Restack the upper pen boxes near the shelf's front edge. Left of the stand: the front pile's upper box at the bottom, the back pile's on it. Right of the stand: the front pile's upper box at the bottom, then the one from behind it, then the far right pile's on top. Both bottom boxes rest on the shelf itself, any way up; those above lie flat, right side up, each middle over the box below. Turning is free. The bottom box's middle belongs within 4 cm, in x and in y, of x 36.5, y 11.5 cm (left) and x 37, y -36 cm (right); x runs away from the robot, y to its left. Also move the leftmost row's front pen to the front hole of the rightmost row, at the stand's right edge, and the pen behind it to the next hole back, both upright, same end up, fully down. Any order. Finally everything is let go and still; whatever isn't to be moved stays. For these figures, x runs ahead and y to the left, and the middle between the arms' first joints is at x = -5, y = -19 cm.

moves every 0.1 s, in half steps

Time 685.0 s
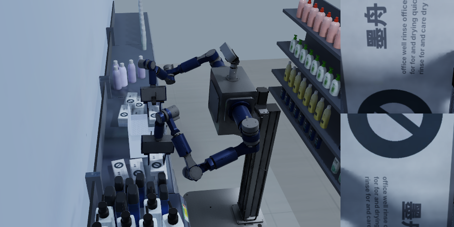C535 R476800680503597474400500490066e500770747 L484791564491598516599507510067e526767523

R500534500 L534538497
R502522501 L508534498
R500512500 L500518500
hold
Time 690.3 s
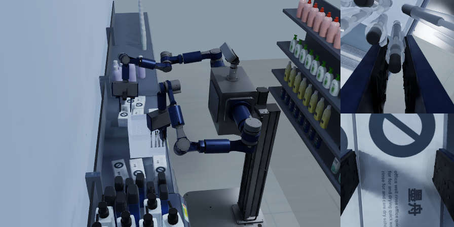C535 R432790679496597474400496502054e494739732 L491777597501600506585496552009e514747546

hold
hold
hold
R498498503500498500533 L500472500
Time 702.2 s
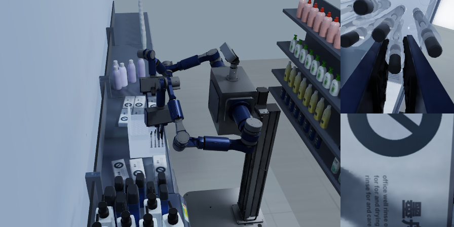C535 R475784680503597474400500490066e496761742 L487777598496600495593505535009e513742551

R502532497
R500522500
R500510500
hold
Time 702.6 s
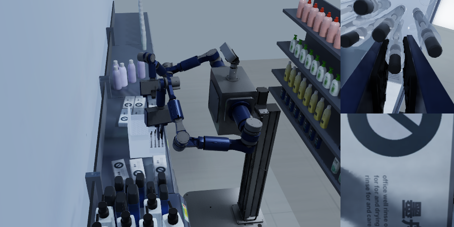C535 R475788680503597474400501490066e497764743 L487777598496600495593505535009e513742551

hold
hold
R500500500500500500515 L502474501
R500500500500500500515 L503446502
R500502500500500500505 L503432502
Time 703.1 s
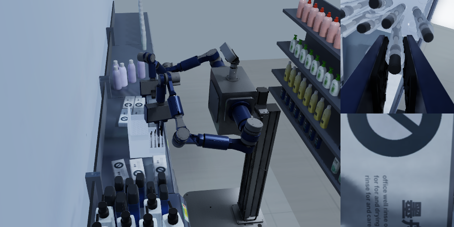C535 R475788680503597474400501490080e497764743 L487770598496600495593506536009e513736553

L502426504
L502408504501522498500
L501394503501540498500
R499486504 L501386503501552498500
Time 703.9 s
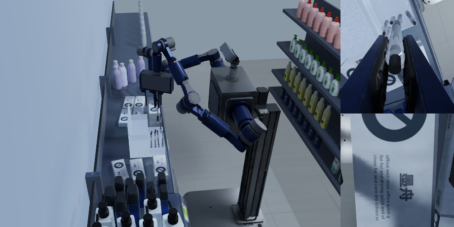C535 R475779683503597474400500490080e495758743 L483733607498600499593502464009e524703574

R500438524 L475514604501564503500
R501464516 L483514564500536500500
R501474520 L491538555498536496500e523514562
R501462530e497464529 L491568576497558493500
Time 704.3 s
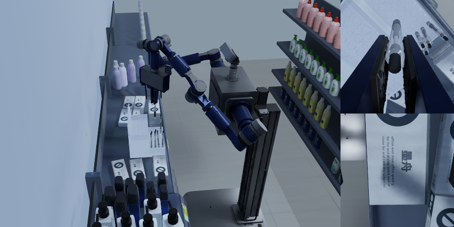C535 R475770688503597474400501490080e494751744 L480739623496600501573503432009e532703595

R501464527e497462532 L493584580497560493500
R501474523 L495588574496556495500
R501488513 L498578549498532496500
L500566524499510497500
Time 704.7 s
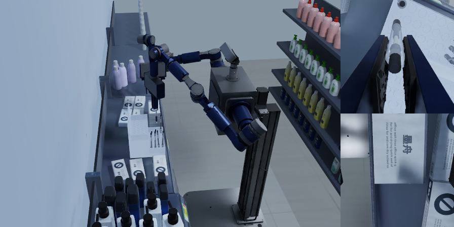C535 R475765692503597474400500490080e494746748 L479757636500600500547500412009e532712603

L499536509
Re500492510 L501512503e468534476
Re500492510 Le478522483
hold
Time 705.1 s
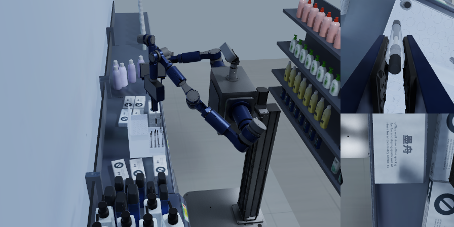C535 R475765692503597474400500490080e494746749 L479760637500600500547500412009e528717600

hold
hold
hold
hold
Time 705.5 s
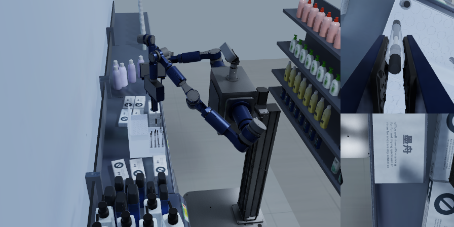C535 R475765692503597474400500490080e494746750 L479760637500600500547500412009e527718600

hold
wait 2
L506510499
L513520499499500497500
L508528498
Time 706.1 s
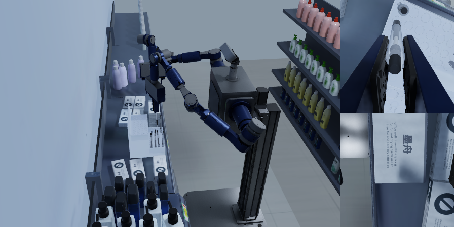C535 R475765692503597474400500490080e494746750 L481762637501600500546500411009e525722598

L501530498
L500532500
L500530500
L500528500
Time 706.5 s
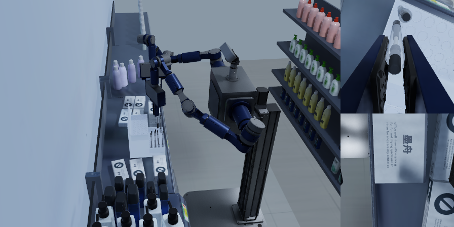C535 R475765692503597474400500490080e494746750 L481768637501600500546500411009e522729596

L501528498
L501530498
L500530500
L502528501
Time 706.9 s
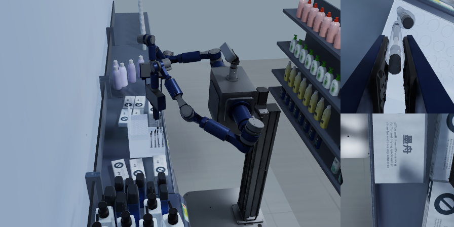C535 R475765692503597474400500490080e494746750 L481775637501600500546500411009e521735594

L502528501
L500518500
L500504500
hold
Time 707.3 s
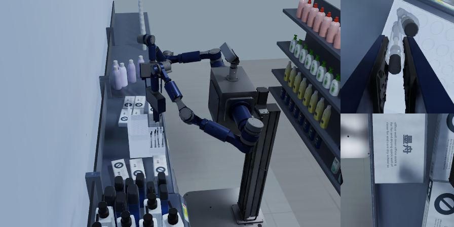C535 R475765692503597474400500490080e494746750 L481777637501600500546500411009e520738594

hold
L500500500500500500507
L500500500500500500507
hold
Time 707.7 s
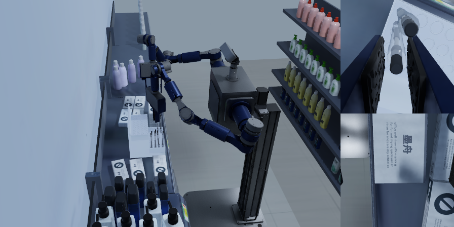C535 R475765692503597474400500490080e494746750 L481777637501600500546500411015e520737594

hold
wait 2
L500472500
L500444500
L499422494499496502500
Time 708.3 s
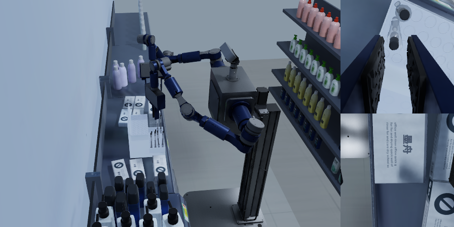C535 R475765692503597474400500490080e494746750 L480770636501600500548499412015e521731594

L502412494499490502500
L508434474499464502500
L513462456501440503500
L516482448500438500500
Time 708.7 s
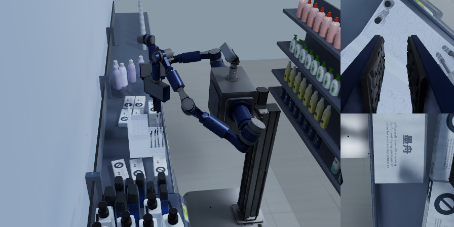C535 R475765692503597474400500490080e494746750 L483758630500600500573500432015e521724591

L515492447500438500500
L515494447500436500500
L516494448501436498500
L515492450500438500500
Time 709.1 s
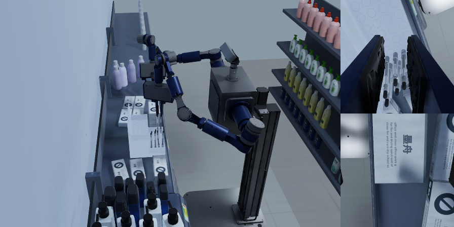C535 R475765692503597474400500490080e494746750 L487756619500600500597500476015e517730583

L516492448500436500500
L516494448500436500500
L515496450500436500500e490514462
L513508456500436500500e489520459
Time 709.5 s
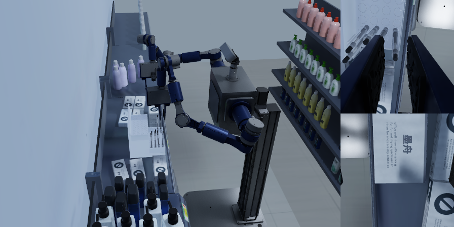C535 R475765692503597474400500490080e494746750 L490755608500600500596500527016e514735577

L512518457500438500500
L508522467500450500500
L508524478500462500500
L504514491500480500500e497510476
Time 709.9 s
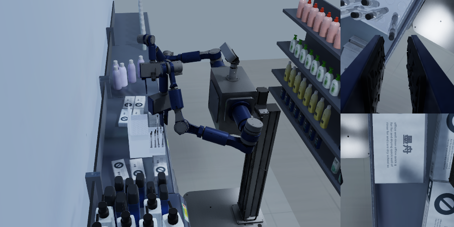C535 R475765692503597474400500490080e494746750 L492759602500600500582500558016e513741574

L499504497e496494478
hold
hold
hold
L500512500503480499505
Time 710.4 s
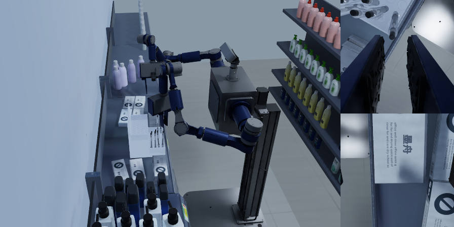C535 R475765692503597474400500490080e494746750 L492760602500600501579500561017e513742571

L499524497507458500505
L499530497509450501500
L499532497509446501500e497532462
L498536499509456501500e498528453
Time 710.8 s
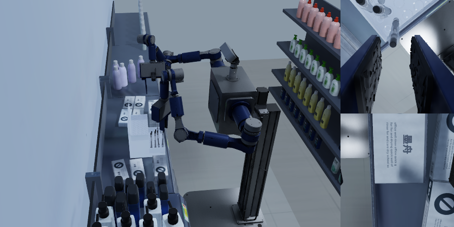C535 R475765692503597474400500490080e494746750 L492766602497600507551496586020e513749567

L498540499507468500500
L497538501503484499500
L499536502
L501534503e503516468
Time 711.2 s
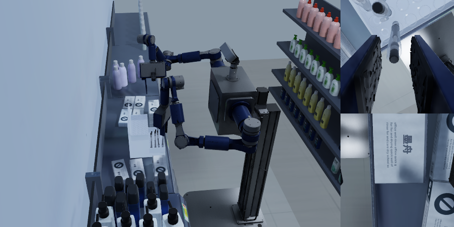C535 R475765692503597474400500490080e494746750 L491775602496600509542494591020e514755563

L501534503e502512462
L498520499500500500486
L498506499500500500486
hold
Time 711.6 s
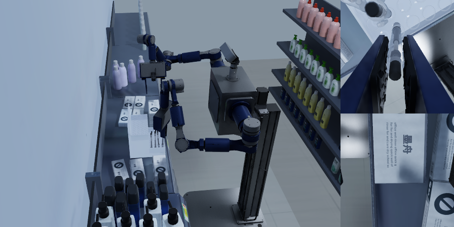C535 R475765692503597474400500490080e494746750 L491777602496600509542494591009e514756560

hold
hold
L501482503498500499500
L501466503494500498500
L499460502494500498500
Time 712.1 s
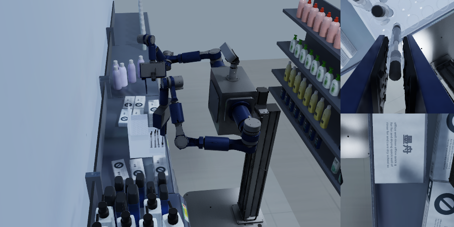C535 R475765692503597474400500490080e494746750 L491773602497600506541496591009e513752561

L499460504494500498500e494444498
L507478507492500509500e497464493
L515496510490500522500
L518504512489500524500
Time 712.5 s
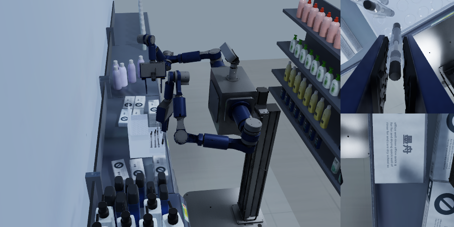C535 R475765692503597474400500490080e494746750 L493769604488599499541506591009e513746561

L521504512490500522500
L510508507494500513500e499488487
L499512502e499484473
L498508496
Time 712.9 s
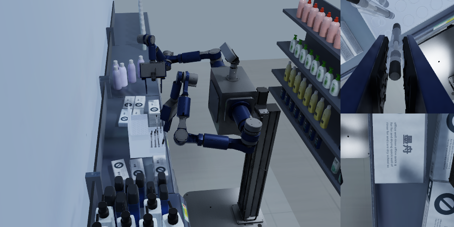C535 R475765692503597474400500490080e494746750 L495770606480598496541512590009e513745561

L499502497
hold
hold
hold
hold
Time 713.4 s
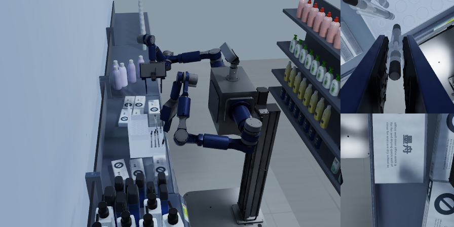C535 R475765692503597474400500490080e494746750 L495771605480598496541512590009e513745560

L500500500500500500515
L500500500500500500515
L500500500500500500505
hold
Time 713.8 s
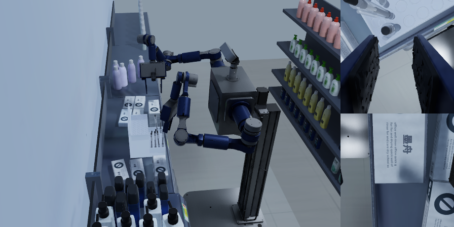C535 R475765692503597474400500490080e494746750 L495771605480598496541512590024e513745560

hold
hold
L506476502
L511454502
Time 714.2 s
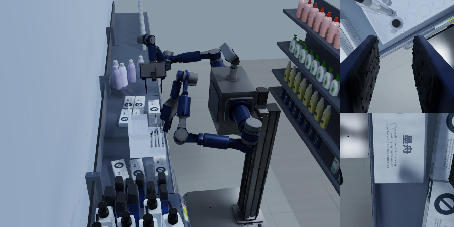C535 R475765692503597474400500490080e494746750 L495768605480598495540513591024e513742560

L511442502
L510438500e503432492
L507442486e504432476
L502448472
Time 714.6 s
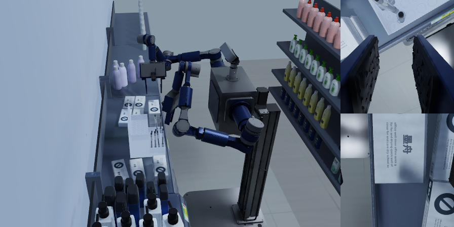C535 R475765692503597474400500490080e494746750 L497756603480598495540513591024e513731560

L500472483
L501492496
hold
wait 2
L490520508500482493500
